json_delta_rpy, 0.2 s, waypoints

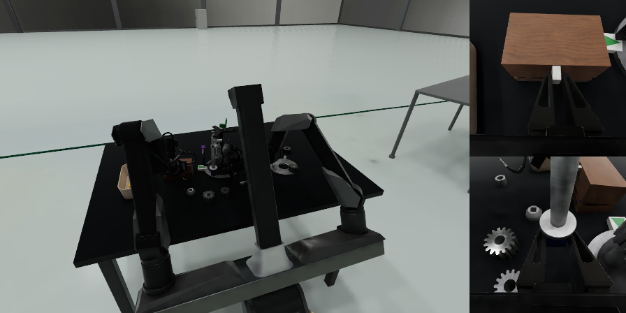R 321 82 80, 25 92 -30, 97 -26 2, 22. L 399 233 71, 77 -16 -62, -19 -98 1, 10. Camera -512 246 680, 81 -25 -53, -29 -96 0

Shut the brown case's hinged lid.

{"right": {"position": {"x": 0.3, "y": -0.1, "z": -0.5}, "rotation": {"roll": 0.0, "pitch": 0.1, "yaw": -0.2}, "grip": 0.00}, "left": {"position": {"x": -4.2, "y": 1.0, "z": -9.9}, "rotation": {"roll": 0.7, "pitch": 1.4, "yaw": 0.1}, "grip": 0.25}}
